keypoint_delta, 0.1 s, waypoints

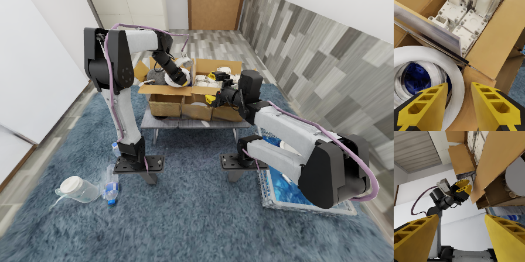R 59 332 500, -71 13 69, -7 96 -26, 79. L -67 389 632, 52 83 19, 45 -8 -89, 39. Camera 799, 1 79 61, 100 -2 0

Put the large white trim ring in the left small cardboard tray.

R500500500500504498501496502 L499511500496502505498501496
